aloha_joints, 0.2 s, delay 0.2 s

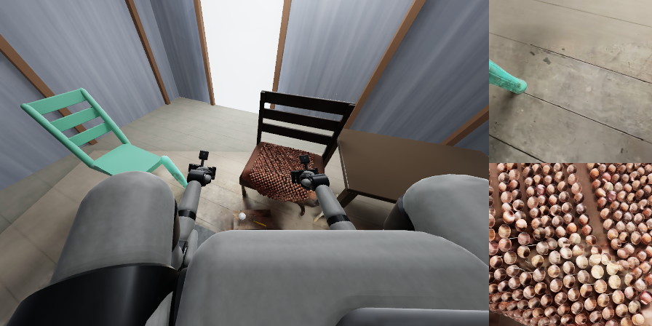R joints 7 13 -1 -98 1 40 0, 585 -261 530, 73 -10 -67, 3 -99 17, 89. L joints 5 13 1 -97 -1 40 0, 598 285 547, 75 14 -65, 0 -98 -21, 89. Torso joints 520. Base. Camera 61 60 1157, 70 0 -72, 0 -100 0
[0.081, 0.232, 0.020, -1.689, -0.016, 0.703, -0.008, 0.99, 0.118, 0.235, -0.016, -1.708, 0.017, 0.702, 0.004, 0.99, 0.520, 0.000, 0.000, 0.000]

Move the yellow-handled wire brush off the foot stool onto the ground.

[0.081, 0.232, 0.020, -1.689, -0.016, 0.703, -0.008, 0.99, 0.118, 0.235, -0.016, -1.708, 0.017, 0.702, 0.004, 0.99, 0.520, 0.019, -0.004, -0.001]
